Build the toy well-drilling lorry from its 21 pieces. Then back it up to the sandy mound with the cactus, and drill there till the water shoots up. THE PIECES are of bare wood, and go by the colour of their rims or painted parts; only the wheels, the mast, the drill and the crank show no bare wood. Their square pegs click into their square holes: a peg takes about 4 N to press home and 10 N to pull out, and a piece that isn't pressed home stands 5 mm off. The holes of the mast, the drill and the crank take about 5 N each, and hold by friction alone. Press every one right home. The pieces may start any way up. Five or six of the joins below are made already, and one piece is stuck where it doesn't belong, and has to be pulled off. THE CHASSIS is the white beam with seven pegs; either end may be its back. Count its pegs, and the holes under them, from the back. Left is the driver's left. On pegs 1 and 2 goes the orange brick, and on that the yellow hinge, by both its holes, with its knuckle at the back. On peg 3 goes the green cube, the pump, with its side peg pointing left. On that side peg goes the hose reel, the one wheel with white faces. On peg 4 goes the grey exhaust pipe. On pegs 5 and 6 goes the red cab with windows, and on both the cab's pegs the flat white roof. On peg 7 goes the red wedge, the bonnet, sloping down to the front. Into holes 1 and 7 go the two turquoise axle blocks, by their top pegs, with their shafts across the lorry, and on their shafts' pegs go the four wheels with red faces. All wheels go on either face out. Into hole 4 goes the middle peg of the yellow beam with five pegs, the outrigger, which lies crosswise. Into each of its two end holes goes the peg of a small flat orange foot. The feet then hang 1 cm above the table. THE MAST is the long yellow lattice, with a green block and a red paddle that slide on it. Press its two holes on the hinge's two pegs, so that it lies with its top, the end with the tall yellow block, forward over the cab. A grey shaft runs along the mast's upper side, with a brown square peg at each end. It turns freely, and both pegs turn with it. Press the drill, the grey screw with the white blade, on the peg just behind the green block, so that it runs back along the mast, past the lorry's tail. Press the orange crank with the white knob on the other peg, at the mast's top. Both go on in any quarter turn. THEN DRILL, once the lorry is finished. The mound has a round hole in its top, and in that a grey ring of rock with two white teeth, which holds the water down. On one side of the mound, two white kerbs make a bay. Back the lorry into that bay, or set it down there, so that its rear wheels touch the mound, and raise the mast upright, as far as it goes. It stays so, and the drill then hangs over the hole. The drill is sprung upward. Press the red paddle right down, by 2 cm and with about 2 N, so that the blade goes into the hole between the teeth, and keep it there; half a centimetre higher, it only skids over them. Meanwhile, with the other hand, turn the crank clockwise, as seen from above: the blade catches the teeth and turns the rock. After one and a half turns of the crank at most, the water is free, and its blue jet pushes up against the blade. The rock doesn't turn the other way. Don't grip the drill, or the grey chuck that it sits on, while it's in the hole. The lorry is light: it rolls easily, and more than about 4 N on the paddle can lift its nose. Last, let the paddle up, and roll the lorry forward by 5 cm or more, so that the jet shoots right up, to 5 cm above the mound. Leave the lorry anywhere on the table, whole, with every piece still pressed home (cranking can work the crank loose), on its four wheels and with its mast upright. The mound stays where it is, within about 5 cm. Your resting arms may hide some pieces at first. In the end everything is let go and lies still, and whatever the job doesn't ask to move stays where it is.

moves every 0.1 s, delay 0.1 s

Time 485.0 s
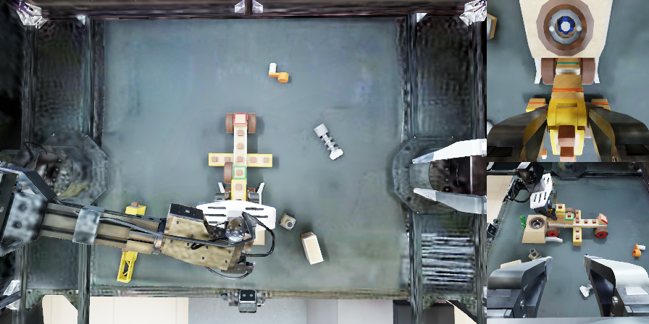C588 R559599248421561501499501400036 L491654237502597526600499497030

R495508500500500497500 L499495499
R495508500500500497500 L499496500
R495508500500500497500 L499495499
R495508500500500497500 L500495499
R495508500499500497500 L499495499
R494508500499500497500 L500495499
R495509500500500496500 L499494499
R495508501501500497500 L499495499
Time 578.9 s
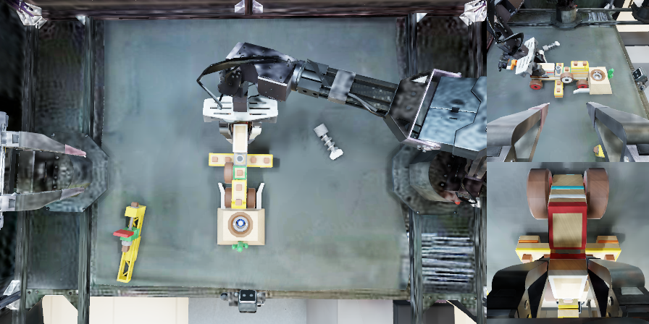C588 R493656269498589454400500504031 L435599250580560497503500600043

R504514505502500497490 L506508499500500503500
R506519506503499496490 L506508500500500503500
R508522507504499495490 L505508500501500503500
R510527508504499494490 L506509499501500504500
R512531509504499493490 L506508499501501503500
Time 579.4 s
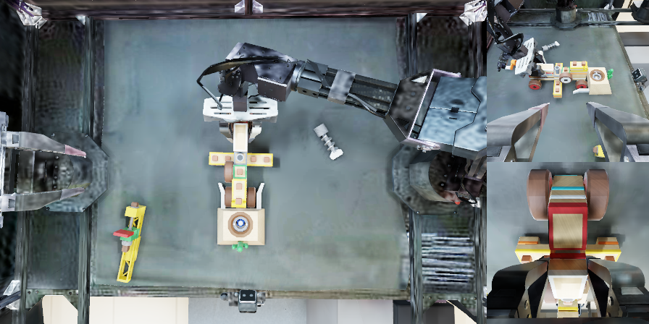C588 R493657269498589455400500504031 L435599250580560497503500600043

R513529510504499493490 L506508499501501503500
R514526509503499493490 L506508499500501504500
R511525508502499493490 L506508500500500504500
R508525509502499493490 L506508501501500504500
R511525506502499493490 L506508500501500504500
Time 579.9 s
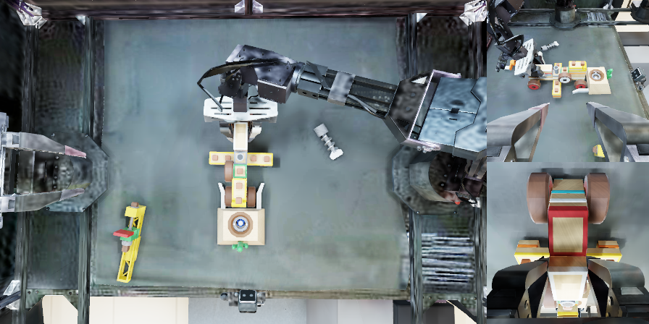C588 R493658270498590457400500503031 L435599249580560497504500600043

R514526503502499493490 L506508500501500503500
R511525504502499493490 L506507499501500503500
R507525504502499493490 L506507499500501503500
R509525505501499493490 L506508499500501503500
R511525507502499493490 L506507501501500503500
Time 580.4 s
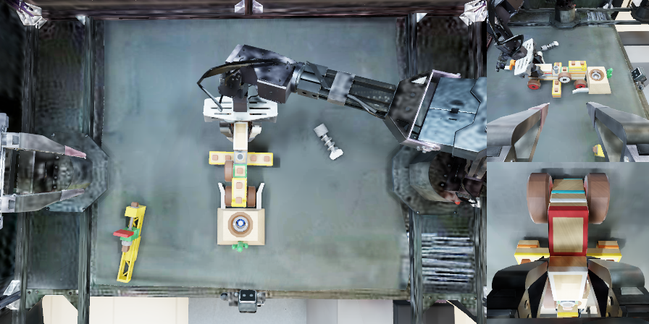C588 R493658270498590457400500503031 L435599249580560497504500600043

R507517503500500495490 L506507500501500503500
R501507499498500498490 L506508499501500503500
R499501497497500500490 L506508499500501503500
R498496495496501501490 L506508499501501503500
R499497497 L506508500500500503500
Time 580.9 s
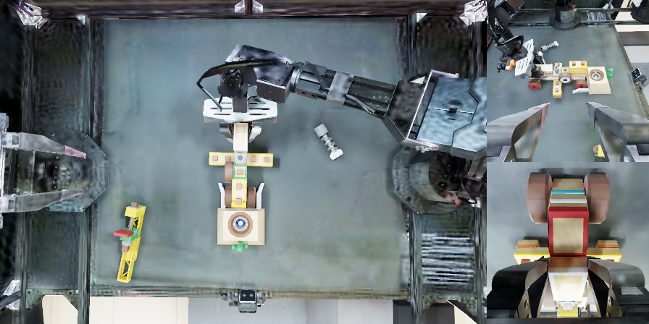C588 R493658270499590456400500503031 L435599250580560497504500600043

R499497498 L506508500500500503500
R499498499 L506508499501501503500
R499498499 L506508500501500504500
R499498500 L506509500501500504500
R499498500 L506508499501501503500
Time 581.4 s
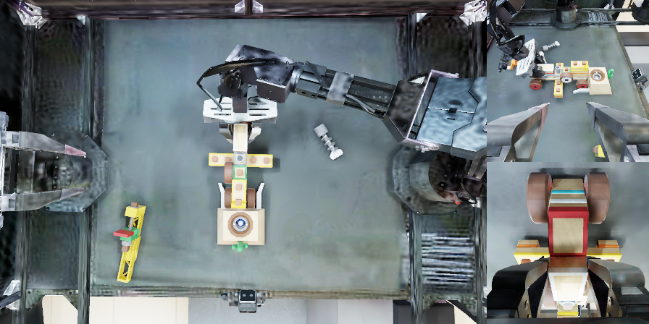C588 R493658269498589455400500503031 L435599250580560497503500600043

R499498500 L506508499500501503500
R499498500 L506508499500501503500
R499498500 L506507500500500503500
L506508500501500504500
L506508500501500503500
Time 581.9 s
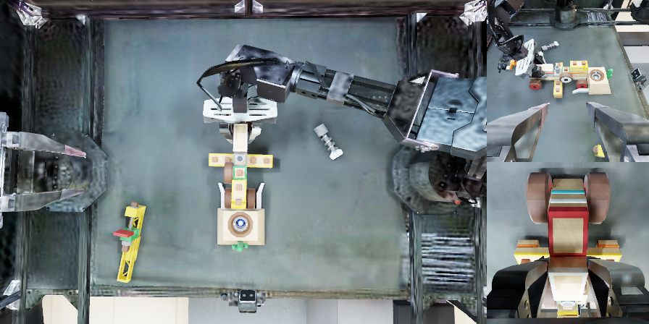C588 R493658269498589454400500503031 L435599250580560497504500600043

L506508499501500503500
L506508499501501503500
L506508499501501503500
L506509499500501504500
L506508500500500503500
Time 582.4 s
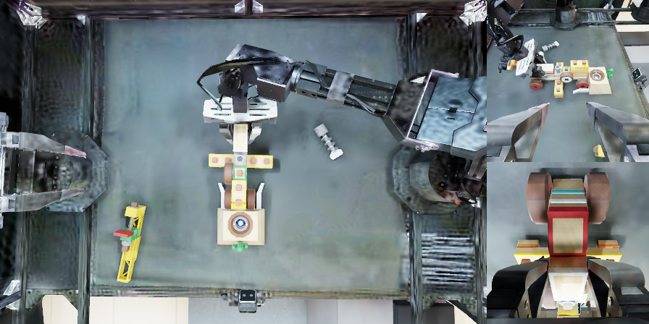C588 R493657269498589454400500504031 L435599250580560497504500600043

L505508501500500504500
L505508500501500504500
L506508500501500503500
L506508500501500503500
L506508499501501503500
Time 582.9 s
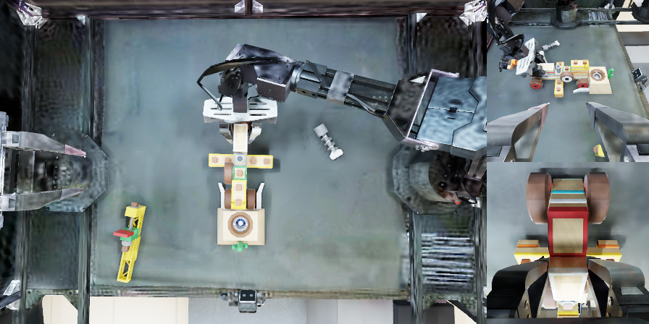C588 R493657269498588453400500504031 L435599250580560497503500600043

L506508499501500503500
L506508499500500503500
L506508498501501503500
L506508500501501503500
L506507500501501503500
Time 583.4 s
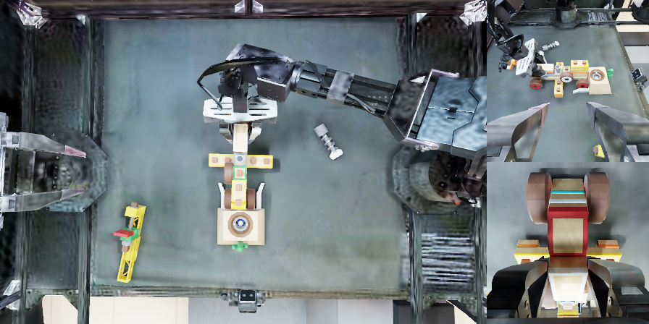C588 R493657269498588453400500504031 L435599250580560497504500600043

L506507500500500503500
L506508500500500503500
L506508500500500504500
L506508500501500503500
R502504502501500499490 L506508501501500503500
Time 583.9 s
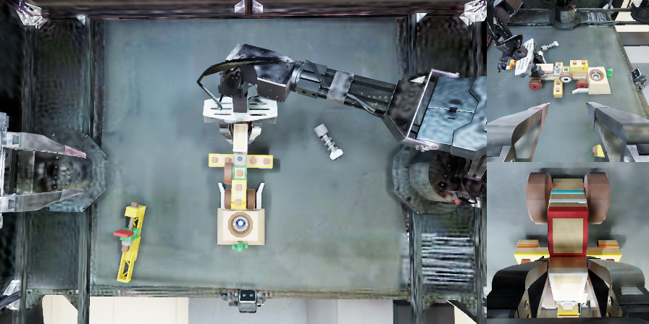C588 R493657269498588453400500504031 L435599250580560497504500600043

R503509503502499498490 L506508500501500503500
R505513505503499497490 L505508499501500504500
R507515505503499496490 L506508499501501503500
R508519505503499495490 L505508499501501503500
R510522507504499494490 L506508500500500503500
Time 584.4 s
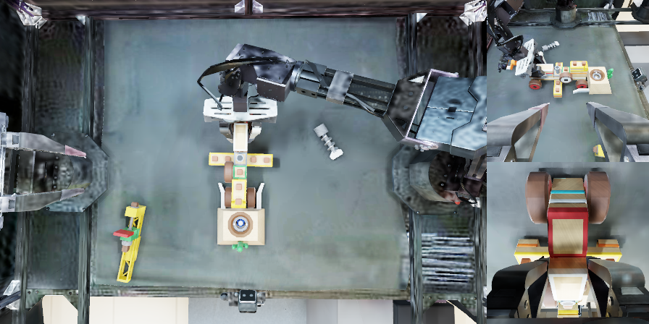C588 R493658269498589454400500504031 L435599250580560497504500600043

R511527507504499493490 L506508500500500503500
R513531509505498492490 L506508500500500503500
R515529509504498492490 L506508501501500504500
R518529509504499492490 L506509500501500504500
R513529509504498492490 L506508500501501503500
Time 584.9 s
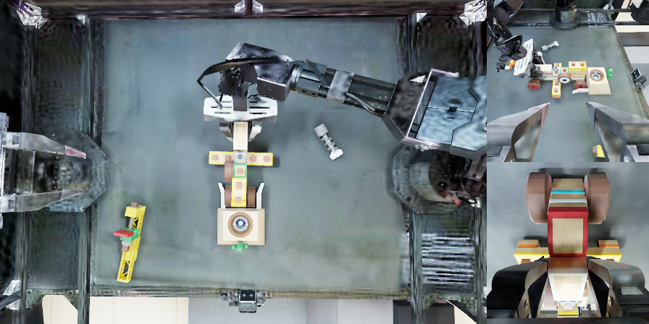C588 R493658270498589455400500504031 L435599250580560497504500600043

R509529509504498492490 L506508500501501503500
R513529505503498492490 L506508500501500504500
R517528500503499493490 L505508500501500503500
R512528499502499493490 L506508499501501504500
R507528500502498492490 L506508499500501504500
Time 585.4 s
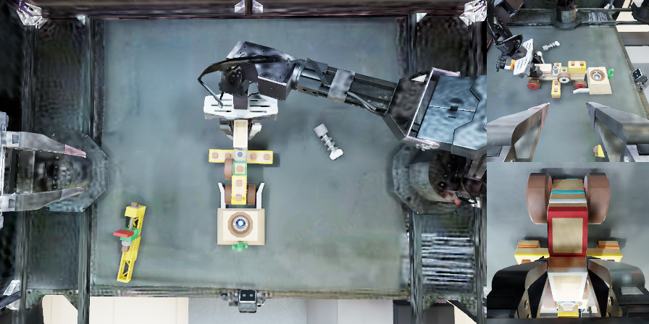C588 R493658271497590457400499504031 L435599250580560497504500600043

R510528502502498492490 L506508500501500503500
R514528503502498492490 L506508501501499503500
R508519498500499495490 L506508500501500503500
R502509495498500498490 L506507499500501503500
R499501492497500499490 L506508499500501503500
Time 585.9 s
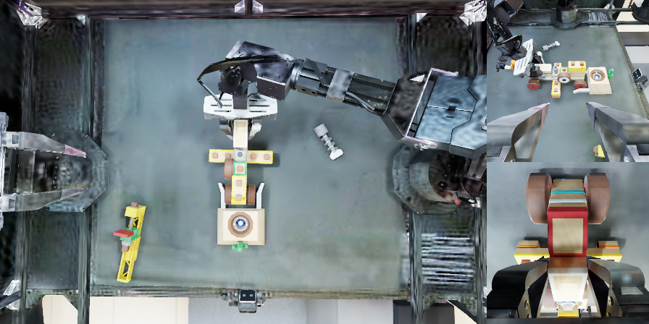C588 R493658271498590456400500504031 L435599250580560497504500600043

R499497490497500500490 L506508500501500503500
R499497491 L506508500501500503500
R499498493 L506508499501501504500
R500499493 L506508500501501503500
R500499494 L506508500501501503500
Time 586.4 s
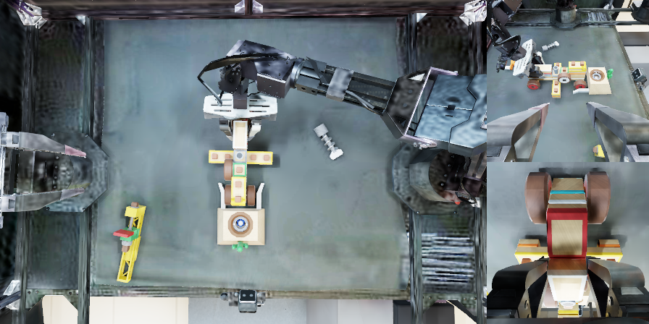C588 R492658271498589454400500505031 L435599250580560497504500600043

R500499494 L506508501501500504500
R499499494 L506508500500500504500
R499499494 L506508499500500503500
R500499494 L506508500500500503500
R500499494 L506508499501500504500
R499499495 L506508499501500503500
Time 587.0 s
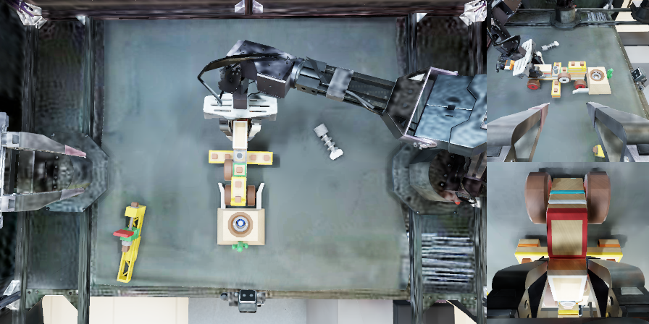C588 R492658271498589454400500505031 L435599250580560497504500600043

R499500494 L506508499501501504500
R499499494 L506508500501501503500
R499499495 L506508500500500503500
R499499495 L506508500500500503500
R500499494 L506509500501500504500
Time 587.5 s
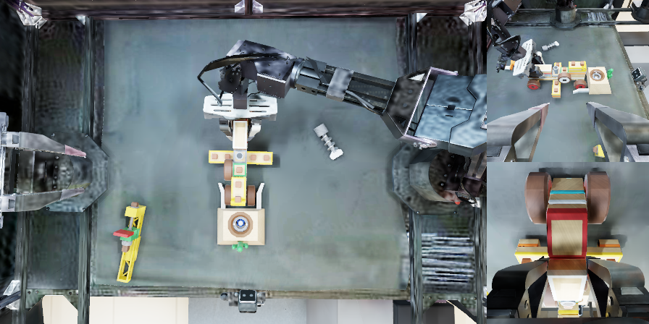C588 R492658271498589454400500505031 L435599250580560497504500600043

R499499494 L506508500501500503500
R500499494 L506508500501500503500
R500499495 L506508499500501503500
R500499494 L506508499500501503500
R499499494 L506508499501501504500
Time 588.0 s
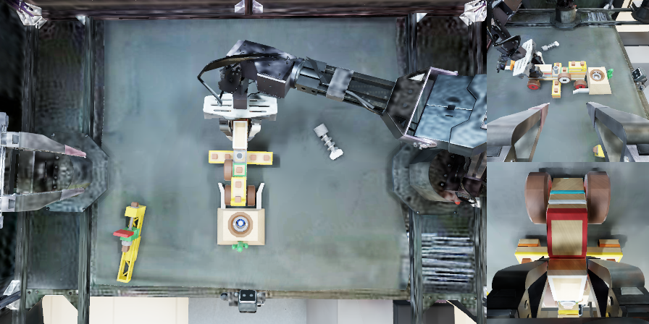C588 R492658271498589454400500505031 L435599250580560497504500600043

R499499494 L506508500501500504500
R500499494 L506508499501500504500
R500499494 L506508499501500503500
R500499495 L506507499501501503500
R499499494 L506508499501501504500
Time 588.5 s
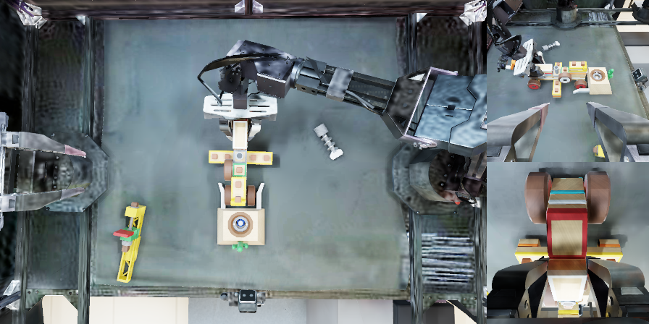C588 R492658271498589454400500505031 L435599250580560497503500600043

R499499494 L506508500500501503500
R500499495 L506508500500500503500
R499499494 L506507501500500503500
R499499494 L506508499501500504500
R500499495 L506508500501500503500
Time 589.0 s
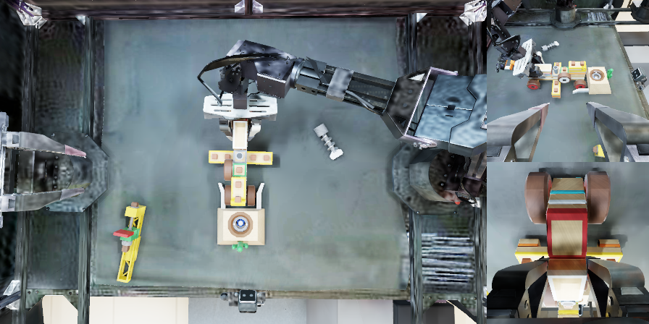C588 R492658271498589454400500505031 L435599250580560497504500600043

R500499494 L506508499501501503500
R500499494 L506507499500501503500
R500499495 L506507500501500503500
R500499495 L506508501501500503500
R500499495 L506508500501500503500
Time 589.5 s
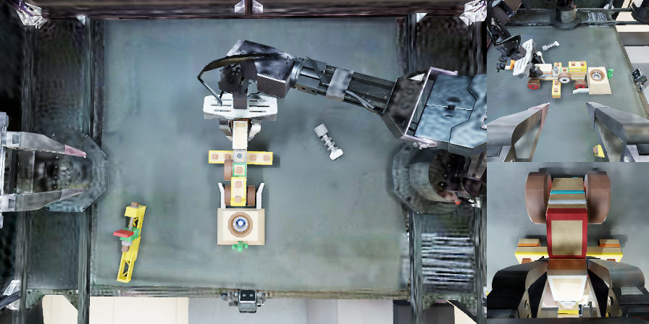C588 R492658271498589454400500505031 L435599250580560497504500600043

R500500495 L506508499500500503500
R500499494 L506508499501500503500
R500500495 L506509499501501504500
R499499495 L506508499501501504500
R500499494 L506508500500501503500
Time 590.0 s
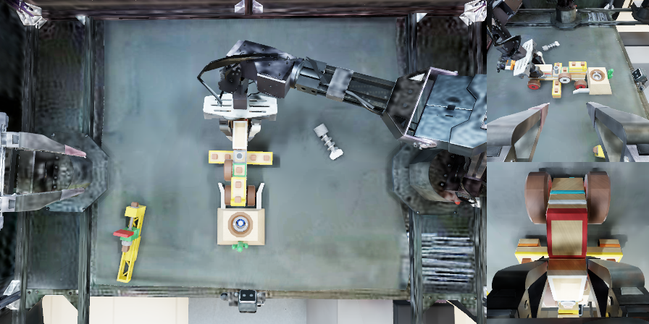C588 R492658271498589454400500505031 L435599250580560497504500600043

R500500495 L506508500500500503500
R499499495 L506508501500500503500
R500499495 L506509500501500504500
R500499495 L506508499501500504500
R500500495 L506508500501500503500
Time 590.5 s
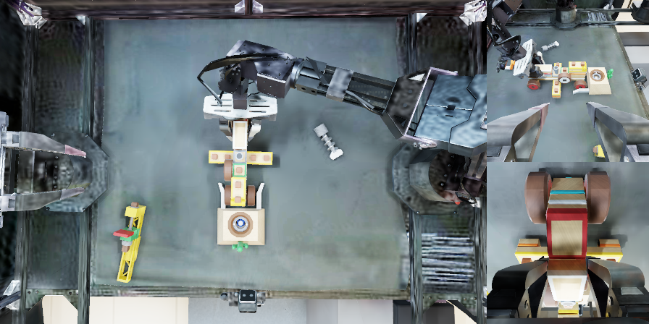C588 R492658271498589454400500505031 L435599250580560497503500600043

R500499495 L506508499501501503500
R500500495 L506507500501501503500
R500499495 L506508500501501504500
R500499495 L506508500501500504500
R500499495 L506508500500500504500
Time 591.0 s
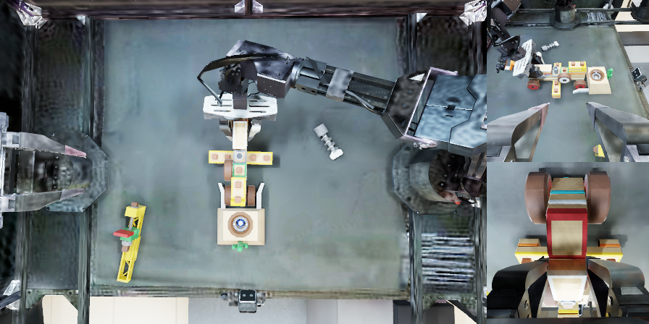C588 R492658271498588453400500505031 L435599250580560497504500600043

R499499496 L506508500500500503500
R500499495 L506508499500500503500
R500499495 L506507500501500503500
R500499495 L506507500501500503500
R499499495 L506507499501501503500
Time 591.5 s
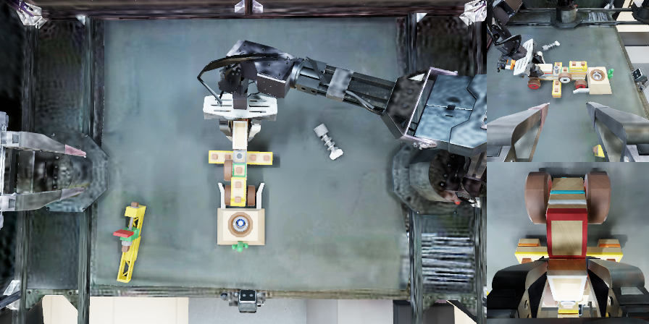C588 R492658271498588453400500505031 L435599250580560497503500600043

R500500495 L506508499500501503500
R500499495 L506508499500501503500
R500500495 L506508500501500503500
R500500495 L506508500501500504500
R499499495 L506509499501501504500
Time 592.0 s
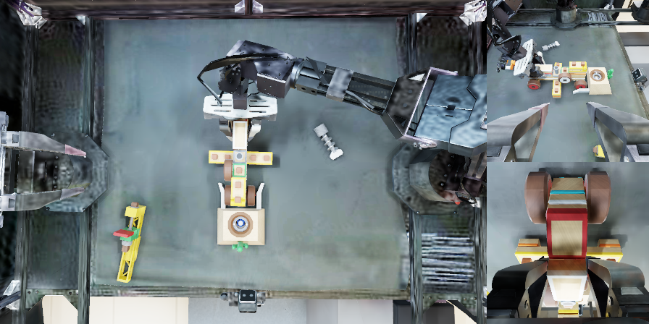C588 R492658271498588453400500505031 L435599250580560497504500600043

R500499495 L506508499501501504500
R500500495 L506508500501500503500
R500501498 L506508500501500503500
R499502501 L506508499500500503500
L506508499500501503500
